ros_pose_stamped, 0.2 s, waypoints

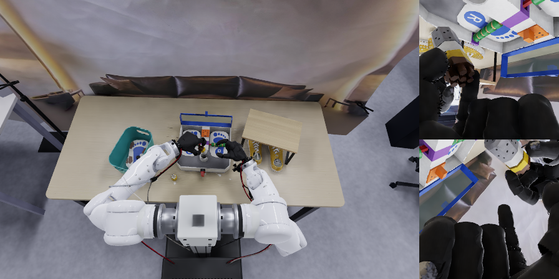R 409 -87 190, 1 100 -1, -100 1 0, 39, tips -49 -120 198, -28 -166 199, -42 -128 96, -29 -131 86, -8 -124 84. L 424 -1 173, -19 -67 -71, 88 -44 17, 28, tips -16 134 200, -11 166 186, -28 134 93, -16 135 89, 2 128 78. Camera -147 -24 1279, 49 -2 -87, -2 -100 1
right_pose: {position: {x: 0.4095, y: -0.0875, z: 0.1903}, orientation: {x: -0.498, y: 0.506, z: 0.497, w: 0.500}}
right_gripper: {position: 0.0389}
right_thumb: {thumb_x: -0.0491, thumb_y: -0.1197, thumb_z: 0.1981}
right_index: {index_x: -0.0276, index_y: -0.1657, index_z: 0.1992}
right_middle: {middle_x: -0.0421, middle_y: -0.1279, middle_z: 0.0962}
right_ring: {ring_x: -0.0287, ring_y: -0.1311, ring_z: 0.0861}
right_little: {little_x: -0.0080, little_y: -0.1239, little_z: 0.0836}
left_pose: {position: {x: 0.4238, y: -0.0014, z: 0.1727}, orientation: {x: 0.804, y: 0.460, z: -0.271, w: 0.263}}
left_gripper: {position: 0.0284}
left_thumb: {thumb_x: -0.0164, thumb_y: 0.1341, thumb_z: 0.2003}
left_index: {index_x: -0.0105, index_y: 0.1659, index_z: 0.1856}
left_middle: {middle_x: -0.0283, middle_y: 0.1339, middle_z: 0.0930}
left_ring: {ring_x: -0.0160, ring_y: 0.1354, ring_z: 0.0893}
left_little: {little_x: 0.0022, little_y: 0.1279, little_z: 0.0779}

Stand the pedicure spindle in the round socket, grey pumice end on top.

right_pose: {position: {x: 0.4097, y: -0.0874, z: 0.1913}, orientation: {x: -0.499, y: 0.505, z: 0.496, w: 0.501}}
right_gripper: {position: 0.0420}
right_thumb: {thumb_x: -0.0487, thumb_y: -0.1200, thumb_z: 0.1981}
right_index: {index_x: -0.0274, index_y: -0.1654, index_z: 0.1990}
right_little: {little_x: -0.0081, little_y: -0.1240, little_z: 0.0835}
left_pose: {position: {x: 0.4226, y: 0.0048, z: 0.1749}, orientation: {x: 0.757, y: 0.476, z: -0.320, w: 0.312}}
left_gripper: {position: 0.0155}
left_thumb: {thumb_x: -0.0177, thumb_y: 0.1328, thumb_z: 0.2008}
left_index: {index_x: -0.0107, index_y: 0.1662, index_z: 0.1858}
